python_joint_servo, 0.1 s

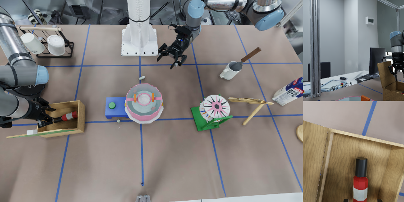R joints 63 -64 83 -92 140 104, 592 -430 132, -18 12 -98, -94 -31 14, 46. L joints -8 -107 -122 8 44 -187, 393 116 250, 77 -63 0, -63 -77 0, 76. Camera 852 -1 823, -41 6 -91, 6 100 4
right.servo_j([1.093, -1.109, 1.450, -1.601, 2.437, 1.811])
right.gripper.move(0.046)
left.servo_j([-0.142, -1.860, -2.133, 0.139, 0.766, -3.257])
left.gripper.move(0.076)

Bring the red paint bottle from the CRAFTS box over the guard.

right.servo_j([1.088, -1.120, 1.433, -1.556, 2.441, 1.871])
